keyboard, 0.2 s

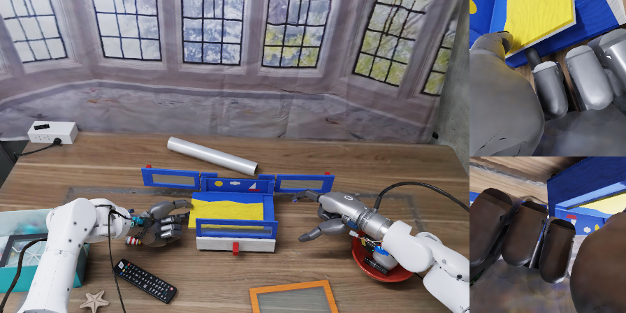R 198 814 621, -59 80 12, 8 21 -97, 92, tips -64 -109 235, -61 -222 234, -17 -140 136, 2 -141 135, 18 -144 125. L -93 848 680, 95 0 32, 0 100 0, 19, tips -57 150 226, -56 177 225, -28 144 137, -6 148 132, 11 151 128. Camera 918, 2 69 72, 100 -3 0

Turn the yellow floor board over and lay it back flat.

R> z2 L> d5 r1 z2
